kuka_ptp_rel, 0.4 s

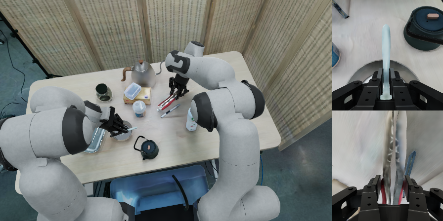R joints 6 41 2 -93 22 118 -1, 614 -98 72, -27 33 -91, -77 -64 0, 33. L joints -2 14 7 -143 -59 131 105, 415 177 70, -5 -64 -77, -100 7 1, 9. Camera -41 -26 1096, 48 -2 -88, -6 -100 -1

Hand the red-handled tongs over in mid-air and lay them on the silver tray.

R: PTP_REL {A1 0.05, A2 0.00, A3 -0.06, A4 0.00, A5 0.00, A6 -0.01, A7 0.00}
R: GRIP(0.3)
L: PTP_REL {A1 0.08, A2 -0.26, A3 -0.04, A4 -0.10, A5 0.50, A6 -0.16, A7 -0.45}
L: GRIP(2.6)
